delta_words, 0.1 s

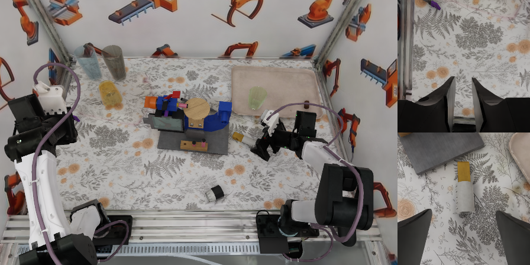R 238 878 467, -69 54 48, 54 -7 84, 88. L -371 722 405, -7 71 70, 99 0 10, 22. Camera 954, 2 87 49, 100 -2 0

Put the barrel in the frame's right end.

R left 2 down 9 away 3 tipaway 2 ccw 2 tipleft 2 open 1 L right 0 tipaway 0 close 1
